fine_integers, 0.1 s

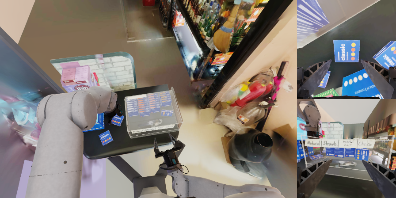R 299 -94 82, 98 18 0, 18 -98 0, 77. L 472 188 28, 3 5 -100, -90 43 0, 78. Camera 115 6 868, 48 -6 -88, -12 -99 0
29913,-9352,8169,-21267,-1899,-21246,7725,47184,18803,2841,-16533,26146,399,7846

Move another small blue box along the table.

29922,-9371,8169,-21271,-1891,-21249,7670,46985,18803,1694,-16546,26147,414,7272
